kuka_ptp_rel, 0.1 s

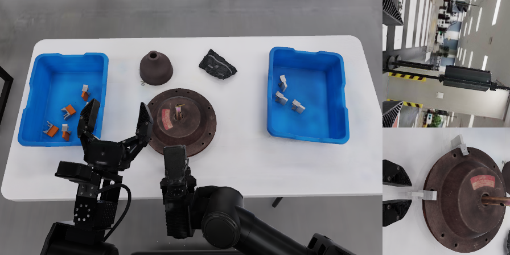R joints -11 -15 57 -106 -66 32 -73, 346 41 50, 57 5 -82, 7 -100 0, 21. L joints 28 5 -9 -126 8 -6 1, 448 152 315, 98 -15 13, -16 -97 15, 104. Camera 147 5 864, 38 -1 -93, -1 -100 0

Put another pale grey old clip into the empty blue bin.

R: PTP_REL {A1 -0.45, A2 -1.00, A3 -0.14, A4 -0.05, A5 -0.49, A6 0.62, A7 1.17}
R: GRIP(21.2)
